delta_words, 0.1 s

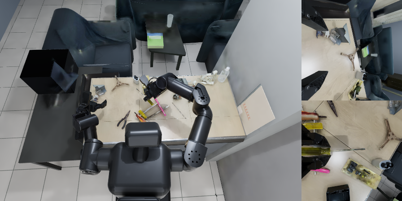R 2 1175 649, -19 96 23, 77 0 63, 22. L -350 1146 631, 24 59 77, 95 0 -30, 103. Camera 1260, 2 88 47, 100 -2 0

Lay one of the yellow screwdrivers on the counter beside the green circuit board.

R left 32 down 5 away 15 tipaway 1 cw 2 close 22
